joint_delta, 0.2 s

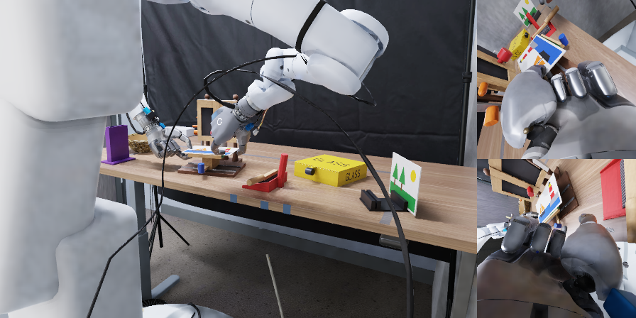R joints -73 -66 -6 -141 -126 43 -29, 341 -81 111, 74 20 -64, 25 -97 0, 37, tips -49 -142 236, -45 -186 236, -20 -146 137, 1 -147 132, 19 -153 122. L joints -10 70 101 -97 -103 37 -10, 443 139 73, 3 -100 -4, -8 3 -100, 0, tips -28 164 225, -28 171 226, -8 146 136, 12 148 131, 31 154 121. Camera -554 -615 336, 85 48 -23, 50 -87 1

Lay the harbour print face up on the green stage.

R500500500500500500500503t500500500i500500500r500500500 L501500501501501499500499i500500500m500500500r500500500
